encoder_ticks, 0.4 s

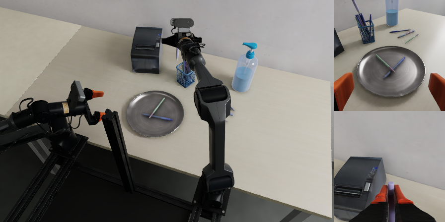R joints 22 119 -100 0 11 8, 524 20 265, 80 47 -38, 47 -88 -8, 9. L joints -45 6 -5 1 23 -1, 127 177 190, 68 -66 -31, -70 -71 -3, 98. Camera -398 -278 1019, 56 21 -80, 36 -93 0
2300,3405,913,2044,2171,2144,9,1534,2111,1987,2056,2310,2036,98

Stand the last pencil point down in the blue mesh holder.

2255,3396,1070,2056,1884,2093,0,1534,2111,1987,2056,2310,2036,100
